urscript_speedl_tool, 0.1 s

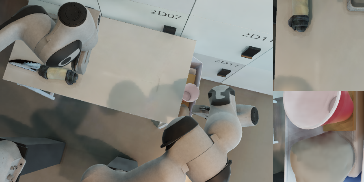R 296 1403 112, -55 83 8, 80 55 -24, 75. L -159 994 303, -1 100 0, 25 0 97, 76. Camera 1346, 0 99 16, 100 0 0

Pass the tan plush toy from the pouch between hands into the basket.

speedl(in_tool([0.012, -0.002, 0.119, 0.09, -0.01, 0.01]), a=5) # right
rq_move(0) # right
speedl(in_tool([0.000, 0.000, 0.000, 0.00, 0.00, 0.00]), a=5) # left
rq_move(1) # left
